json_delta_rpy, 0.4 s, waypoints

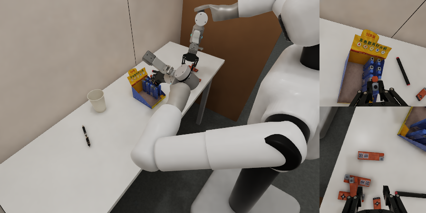R 488 -222 141, -2 30 -95, 88 46 13, 39. L 542 15 190, 82 -19 -54, 7 -90 43, 12. Camera 64 535 750, 44 -51 -74, -77 -64 -1

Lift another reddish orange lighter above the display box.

{"right": {"position": {"x": -11.5, "y": -61.7, "z": -46.0}, "rotation": {"roll": -13.5, "pitch": -0.8, "yaw": 0.0}, "grip": 0.55}, "left": {"position": {"x": 41.4, "y": 12.8, "z": -10.0}, "rotation": {"roll": 18.6, "pitch": 10.0, "yaw": -4.1}, "grip": 0.00}}
